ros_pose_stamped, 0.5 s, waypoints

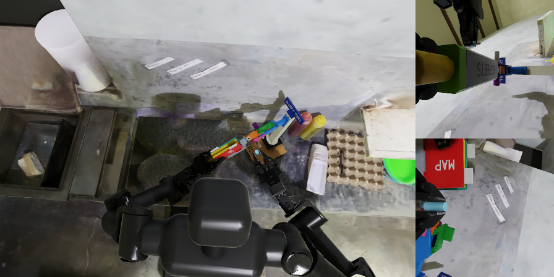R 328 -157 362, 85 52 2, 48 -81 34, 14. L 331 -8 300, 43 -69 58, 85 53 1, 32. Camera 37 29 1284, 34 2 -94, 8 -100 1
right_pose: {position: {x: 0.3283, y: -0.1574, z: 0.3621}, orientation: {x: -0.633, y: -0.301, z: -0.710, w: 0.072}}
right_gripper: {position: 0.0136}
left_pose: {position: {x: 0.3311, y: -0.0082, z: 0.3000}, orientation: {x: 0.227, y: 0.399, z: -0.426, w: 0.779}}
left_gripper: {position: 0.0324}

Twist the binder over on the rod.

right_pose: {position: {x: 0.3735, y: -0.1233, z: 0.3607}, orientation: {x: -0.623, y: -0.307, z: -0.716, w: 0.067}}
right_gripper: {position: 0.0000}
left_pose: {position: {x: 0.3310, y: -0.0082, z: 0.3001}, orientation: {x: 0.227, y: 0.399, z: -0.427, w: 0.779}}
left_gripper: {position: 0.0000}
